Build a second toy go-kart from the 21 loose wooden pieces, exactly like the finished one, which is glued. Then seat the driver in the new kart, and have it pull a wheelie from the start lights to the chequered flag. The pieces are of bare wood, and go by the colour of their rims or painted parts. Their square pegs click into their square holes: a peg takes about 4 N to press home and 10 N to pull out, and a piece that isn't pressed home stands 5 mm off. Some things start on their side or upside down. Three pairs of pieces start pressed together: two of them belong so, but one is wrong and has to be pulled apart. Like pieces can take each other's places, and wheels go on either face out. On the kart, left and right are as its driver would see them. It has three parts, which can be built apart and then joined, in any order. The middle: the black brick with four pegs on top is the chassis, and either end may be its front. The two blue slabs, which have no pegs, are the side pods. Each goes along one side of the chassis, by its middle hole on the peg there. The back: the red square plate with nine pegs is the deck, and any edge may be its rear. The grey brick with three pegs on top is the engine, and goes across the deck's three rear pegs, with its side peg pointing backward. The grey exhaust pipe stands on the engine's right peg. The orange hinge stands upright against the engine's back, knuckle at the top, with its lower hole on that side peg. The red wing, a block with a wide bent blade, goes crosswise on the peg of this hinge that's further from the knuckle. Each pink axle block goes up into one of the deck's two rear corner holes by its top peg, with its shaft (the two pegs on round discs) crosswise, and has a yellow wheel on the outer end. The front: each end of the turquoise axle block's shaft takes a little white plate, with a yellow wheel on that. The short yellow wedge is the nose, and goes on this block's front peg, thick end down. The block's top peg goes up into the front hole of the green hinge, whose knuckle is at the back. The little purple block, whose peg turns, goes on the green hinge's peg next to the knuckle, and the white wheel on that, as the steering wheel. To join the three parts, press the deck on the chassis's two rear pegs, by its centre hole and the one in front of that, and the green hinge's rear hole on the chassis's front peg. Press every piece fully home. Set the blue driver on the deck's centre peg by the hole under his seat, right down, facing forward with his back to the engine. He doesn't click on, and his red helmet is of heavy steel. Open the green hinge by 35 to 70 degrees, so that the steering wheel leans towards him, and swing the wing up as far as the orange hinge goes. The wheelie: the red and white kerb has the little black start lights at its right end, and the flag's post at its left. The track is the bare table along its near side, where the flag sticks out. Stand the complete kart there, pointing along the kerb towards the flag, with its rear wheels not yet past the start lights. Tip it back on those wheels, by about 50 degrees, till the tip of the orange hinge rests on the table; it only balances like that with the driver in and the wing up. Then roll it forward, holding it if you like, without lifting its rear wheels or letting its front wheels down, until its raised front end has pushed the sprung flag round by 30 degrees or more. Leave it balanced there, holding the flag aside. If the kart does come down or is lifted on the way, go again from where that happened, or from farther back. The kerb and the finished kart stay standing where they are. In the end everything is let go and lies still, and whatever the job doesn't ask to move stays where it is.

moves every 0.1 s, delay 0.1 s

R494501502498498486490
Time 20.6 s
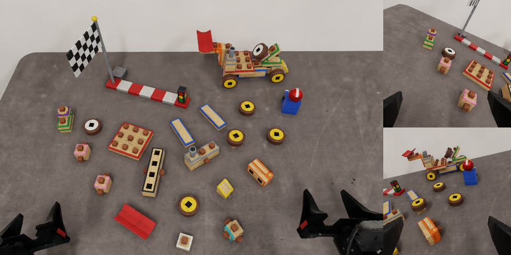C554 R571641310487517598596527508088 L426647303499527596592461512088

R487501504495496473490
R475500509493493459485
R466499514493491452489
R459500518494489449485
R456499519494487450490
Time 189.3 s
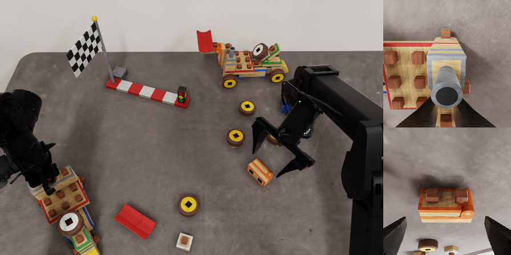C554 R550667339461587470561500421081 L422657326500600501443499582013

L500510496497500500490
L500510496497500500490
L500510496497500500490
L500510496497500500490
L500510496497500500490
L500510496497500500490
L500510496497500500490
L500510495496500500490
L500510495496500500490
L500510496497500500490
L500505498498500500490
L500500500500500500490
L500501500500500500518
L500502499499500500518
L500502499499500500514
L501502497
L501502497
L501502497
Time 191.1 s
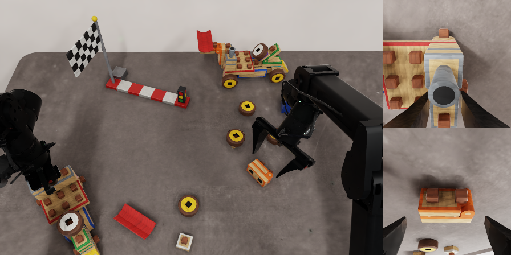C554 R550667339461587470561500421081 L422657326499600502443498582029

L500502498
L501502498
L501502498
L500493498
L500485498
L501471498502510501500
L501460501506520502500
L505465493507536505520
L507476487508547508520
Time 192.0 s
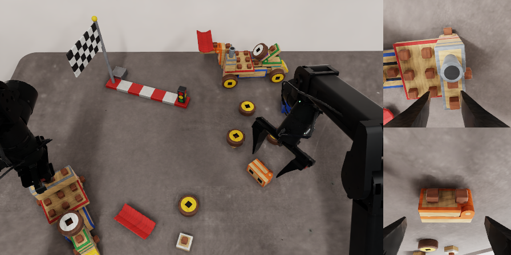C554 R550667339461587470561500421081 L424648323500600501457499590034

L509488484508553510529
L509494485508554511520
L509501487508554512529
L508505489508553513521
L506515494508553515511
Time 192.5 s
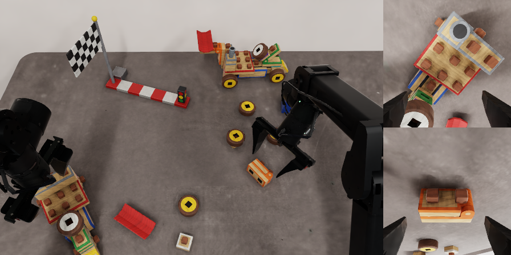C554 R550667339461587470561500421081 L430647311493599509537494593081

L505523498508553516500
L502521506507535511500
L499515514507517505500
L498504516508506502500
L498497513507502501500
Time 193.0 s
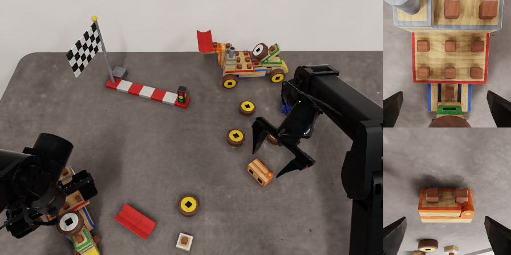C554 R550667339461587470561500421081 L433659307487598517582501557086

L498493511506500501500
L498493510506500501500
L498493510505500501500
L498493510505500501500
L498494508504500500500
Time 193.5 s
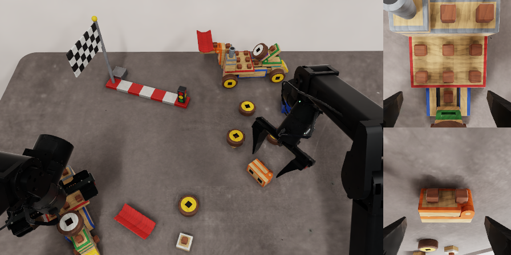C554 R550667339461587470561500421081 L432659308487597519582500557086

L499496506503500500500
L500498504
L500499502
hold
hold
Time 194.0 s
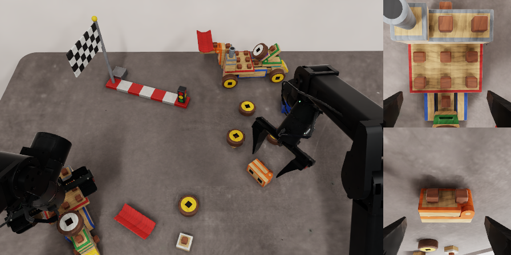C554 R550667339461587470561500421081 L432658310486597522582499557086

hold
R498506498501501500500 L500505501
R496511495 L499510502501500500500
R496508498 L499509501
R495506500 L498509501
R495507499 L498510501
R495507499 L498510500
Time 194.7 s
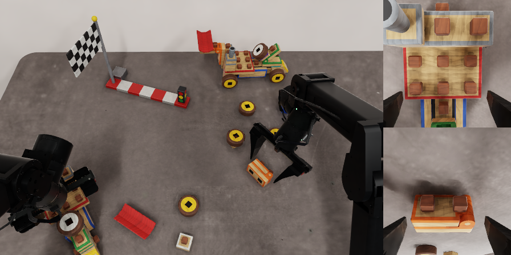C554 R549672337461587470561500421081 L432661311486596523583498556086

R495506500 L498509500
R496504500 L498507500
R496504499 L499507500
R496504499 L499507500
R497503500 L499507499
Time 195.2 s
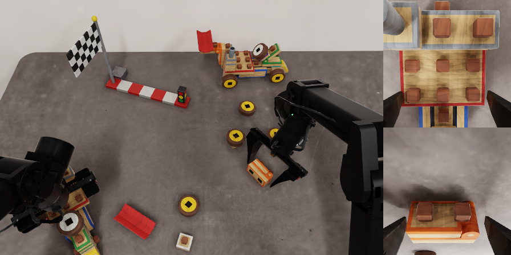C554 R548675336461587470561500421081 L431663312486596523583498556086

R498502501 L499505499
L499504499
R499500500501501500490 L499503498
R499499500501501500490 L499503497
R499499501500501500494 L499503497
